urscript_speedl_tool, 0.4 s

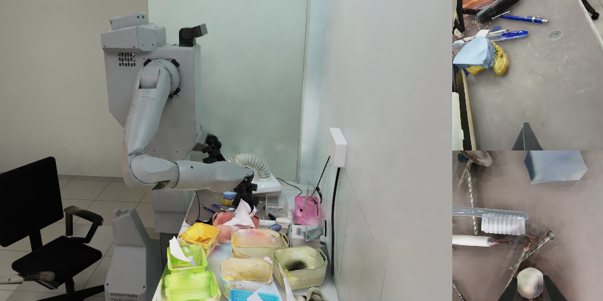R 90 866 1563, 9 96 26, 94 0 -34, 16. L -57 806 1883, 3 42 -91, -91 38 15, 0. Camera 883, 0 34 94, 100 0 0

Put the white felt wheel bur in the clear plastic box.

speedl(in_tool([0.105, 0.051, -0.086, 0.03, -0.12, -0.07]), a=5) # right
rq_move(249) # right
speedl(in_tool([0.000, 0.000, 0.000, 0.00, 0.00, 0.00]), a=5) # left
rq_move(255) # left
